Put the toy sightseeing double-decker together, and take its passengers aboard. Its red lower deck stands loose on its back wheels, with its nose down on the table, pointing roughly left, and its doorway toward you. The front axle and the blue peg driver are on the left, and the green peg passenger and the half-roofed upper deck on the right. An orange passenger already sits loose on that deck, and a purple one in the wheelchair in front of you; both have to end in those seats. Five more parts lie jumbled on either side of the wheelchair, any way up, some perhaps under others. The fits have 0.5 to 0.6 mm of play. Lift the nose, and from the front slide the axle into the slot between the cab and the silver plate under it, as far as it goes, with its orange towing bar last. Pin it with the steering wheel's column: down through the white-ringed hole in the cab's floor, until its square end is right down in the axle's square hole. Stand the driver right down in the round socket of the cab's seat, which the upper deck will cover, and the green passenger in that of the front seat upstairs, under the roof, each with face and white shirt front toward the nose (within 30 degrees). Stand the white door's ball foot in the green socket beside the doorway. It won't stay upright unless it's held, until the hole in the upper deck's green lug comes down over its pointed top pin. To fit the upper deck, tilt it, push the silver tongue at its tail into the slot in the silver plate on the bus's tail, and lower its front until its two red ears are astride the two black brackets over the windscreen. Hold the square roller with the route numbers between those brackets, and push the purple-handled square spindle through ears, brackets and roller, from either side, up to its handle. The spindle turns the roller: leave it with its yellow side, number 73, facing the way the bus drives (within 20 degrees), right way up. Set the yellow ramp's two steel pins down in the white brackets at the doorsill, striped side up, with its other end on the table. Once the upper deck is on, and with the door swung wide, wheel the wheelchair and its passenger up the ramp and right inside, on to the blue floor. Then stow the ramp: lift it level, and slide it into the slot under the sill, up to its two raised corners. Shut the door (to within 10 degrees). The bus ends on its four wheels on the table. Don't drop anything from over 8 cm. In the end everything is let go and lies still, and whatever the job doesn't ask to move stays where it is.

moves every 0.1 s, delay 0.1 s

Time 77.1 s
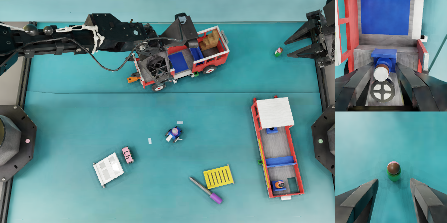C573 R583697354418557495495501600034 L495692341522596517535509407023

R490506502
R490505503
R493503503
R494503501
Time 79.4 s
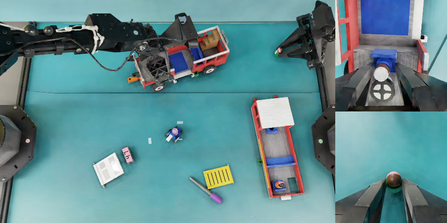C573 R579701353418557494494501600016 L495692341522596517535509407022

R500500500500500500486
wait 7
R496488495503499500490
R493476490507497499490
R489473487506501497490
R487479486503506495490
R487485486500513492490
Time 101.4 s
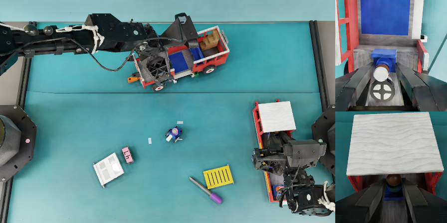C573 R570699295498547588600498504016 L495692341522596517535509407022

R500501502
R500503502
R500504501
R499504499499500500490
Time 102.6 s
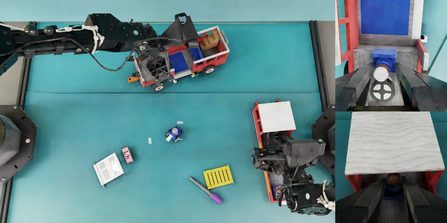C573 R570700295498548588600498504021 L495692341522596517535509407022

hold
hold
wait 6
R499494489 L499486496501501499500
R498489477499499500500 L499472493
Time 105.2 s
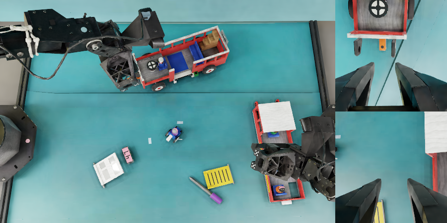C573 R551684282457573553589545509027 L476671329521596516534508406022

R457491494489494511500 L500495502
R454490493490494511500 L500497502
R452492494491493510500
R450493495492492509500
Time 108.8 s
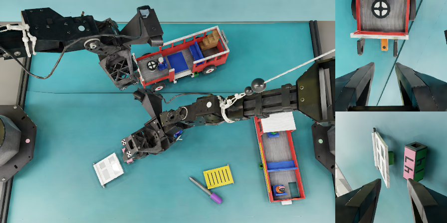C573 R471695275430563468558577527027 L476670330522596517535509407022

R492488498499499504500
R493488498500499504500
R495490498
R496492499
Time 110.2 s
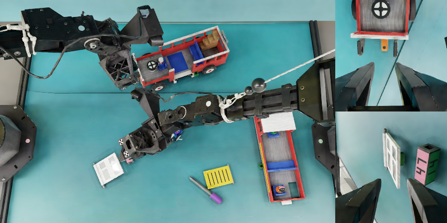C573 R469692275427561468555579527028 L476670330522596517535509407022

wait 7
R496506498498499499500
R492510497497499499500
R492511497497500499500
R493514498
R492514497
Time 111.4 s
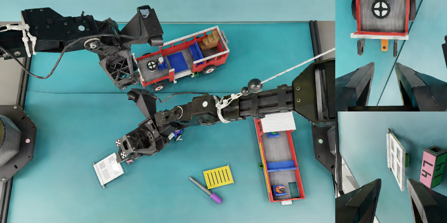C573 R467693274427560466554580526028 L476670330522596517535509407022

R492515497
R493514498
R496512499
R496511499
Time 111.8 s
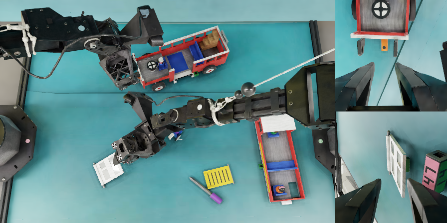C573 R465695272428560465554580526028 L476670330522596517535509407022

R494512499
R495512498
R497511499
R499509500
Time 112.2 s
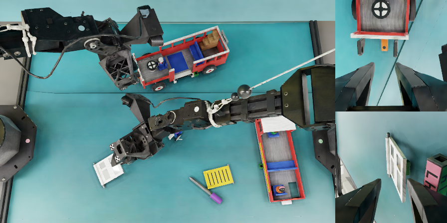C573 R464696272428560465554580526028 L476670330522596517535509407022

R499508500
R499508501
R499508501
R500506501
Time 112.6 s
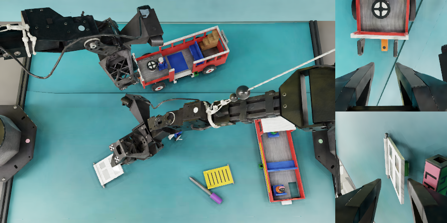C573 R463697272428560465554580525028 L476670330522596517535509407022

R500504501
hold
hold
hold
R501502501501500500473
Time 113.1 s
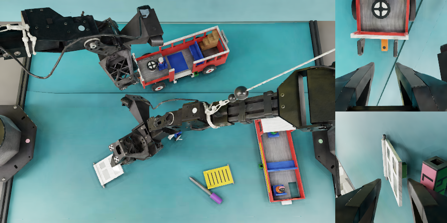C573 R463697272428560465555580525028 L476670330522596517535509407022

R501502501501500500473
R500499500500499500486
hold
hold
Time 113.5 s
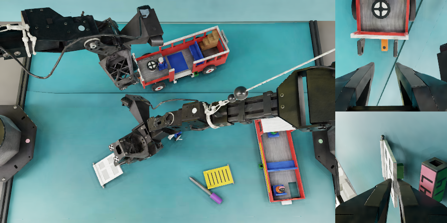C573 R463698272428560466555580525004 L476670330522596517535509407022

hold
hold
hold
hold
hold
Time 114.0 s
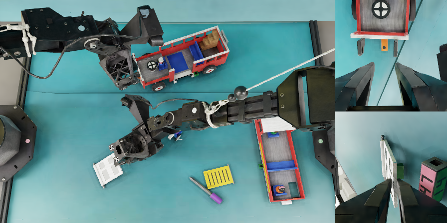C573 R463698272428560465555580525004 L476670330522596517535509407022

hold
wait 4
R502486504501501501497
R504471509
R504468510
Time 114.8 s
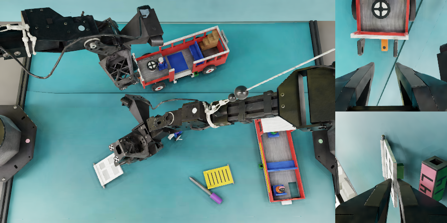C573 R464697272429561465555579525004 L476670330522596517535509407022

R505469510498503502498
R506474510496505501498
R509475510491509501498
R510474511487512501498
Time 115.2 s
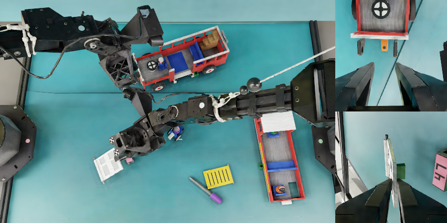C573 R465689274427559466556580520004 L476670330522596517535509407022

R512476513484515500498
R513476515482515500498
R514477517481516500498
R515478517481515500498
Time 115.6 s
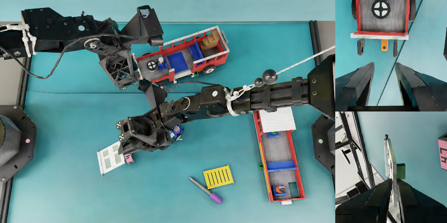C573 R468682278422554468558581495004 L476670330522596517535509407022

R516480518481515500498
R518483518480514500498
R519484519480514500498 L503490498
R519485520480514500498 L506479496501499499500
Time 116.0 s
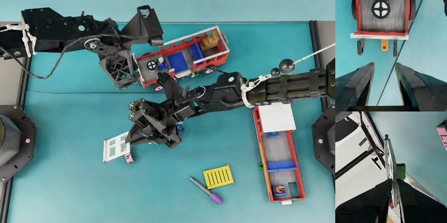C573 R473677283417547470556576467004 L476670330522596517535509407022

R520487520480513500498 L505480492503495499500
R520488519479513501498 L503486489505491499500
R520489519479512501498 L503491483507487498500
R520491519479512501498 L504492482508485498500
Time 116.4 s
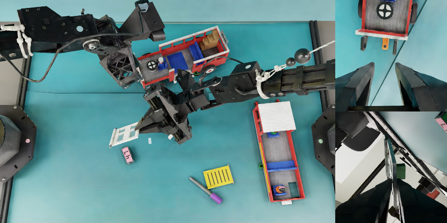C573 R479673290413540472549565441004 L477664329521595523545512411022

R520492519479511501498 L506492480509484497500
R519493519478511501498 L506493480509484497500
R518495518478510501498 L509494478510485496500
R518496517478510501498 L510495478510485496500
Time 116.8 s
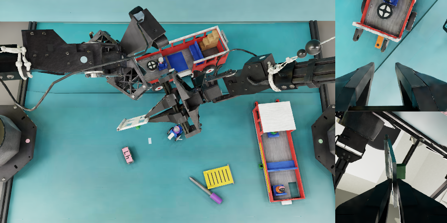C573 R485670296409533474539547421004 L479661323519591537565517426022

R518500516478510501498 L510497477511485495500
R517503515477509500498 L509498477511485495500
R516505514477509500498 L509500476511485495500
R515508513477509500498 L509501477511485494500
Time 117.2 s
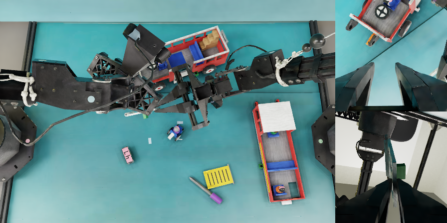C573 R490669301406525477529524407004 L482659316517584552581518445022

R513509510479508500498 L508502477512485493500
R511509508481506500498 L508502477512485493500
R508508505487504500498 L508503478512486493500
R506508503491502500498 L508504479513486492500
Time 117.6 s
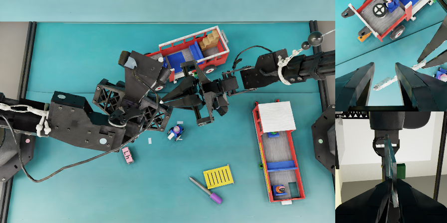C573 R493670304404519479522503402004 L485659308514575565593513465022

R504508501495501499498 L507506480513487491500
R504508501497501499498 L506507481513487491500
R504507501 L506507483513488490500
R504507502 L505508485514488490500
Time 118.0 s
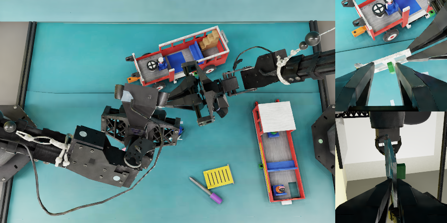C573 R493670305404517479522499402004 L487660302510564576599503484022

R503505501 L504509487514489490500
R502503501 L504510489513490490500
R501502500 L502506493509494494500
L501507495508496495500
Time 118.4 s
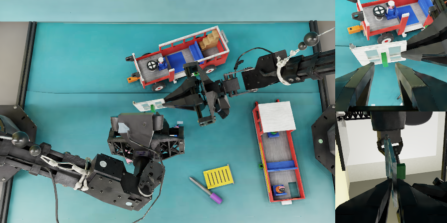C573 R494672305404517479521497402004 L489663298506552585599490499022

L501507497507496495500
L500506497506497497500
L499505498504499499500
L498506500
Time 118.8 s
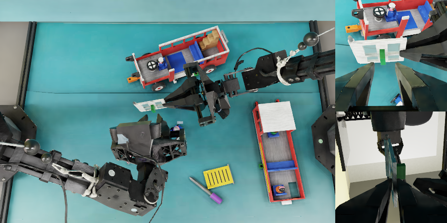C573 R494672305404518479521497402004 L490665297505547588599483503022

L497507500
L496509501
L495508501502500502500
L495506501502500503500
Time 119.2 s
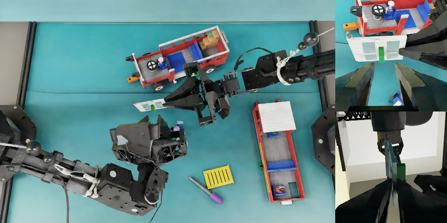C573 R494672305404518479521497402003 L490667297506547588598481504022

L495504501503501503500
L496504500503501503500
L496504500502501502500
L495503500502500502500
L496502501
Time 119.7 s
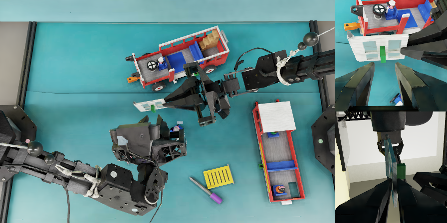C573 R494672305404518479521497402003 L490667298506547588598482503022

L498501500
hold
hold
hold
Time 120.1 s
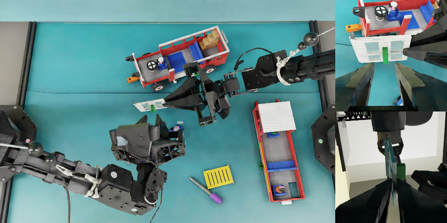C573 R494672305404518479521497402003 L489668298505546589599483503022

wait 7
L502503503499497499500
L504506506498494498500
L503507510498494499500
L502505513499496499500
L501504513
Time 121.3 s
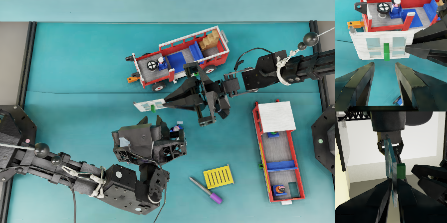C573 R494672305404518479521497402003 L489670299502546589598483507022

L501503511500498500500
L500503510
L500504511
L500504512
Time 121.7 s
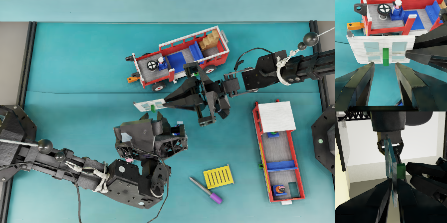C573 R494672305404518479521497402003 L489671301501546589598483508022

L500504512
L500502509
L499501507
L499500505
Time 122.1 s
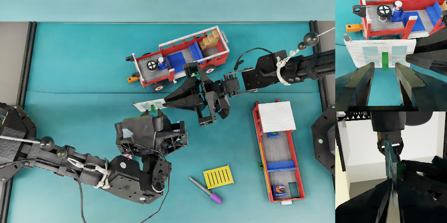C573 R494672305404518479521497402003 L489672303501546589598483508022

L500500505
L500500505
L500499505
L500500504
L500500502
hold
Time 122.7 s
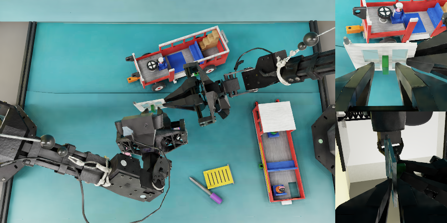C573 R494672305404518479521497402003 L489673304500546589598483509022

hold
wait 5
L500500500500500500478
L500500500500500500478
L500500500500500500491
